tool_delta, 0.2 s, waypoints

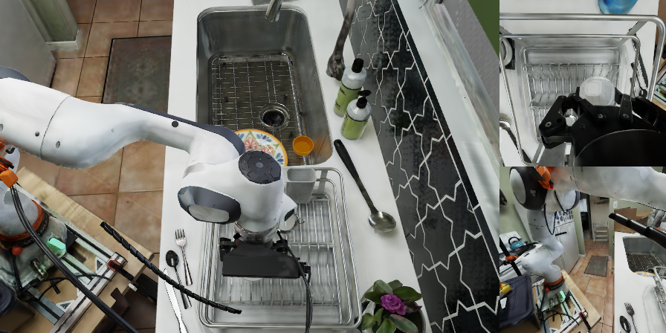R 9 863 248, -2 98 -18, -100 -1 3, 75. Camera 965, 0 86 51, 100 0 0

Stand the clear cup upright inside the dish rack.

R495487516502500498459
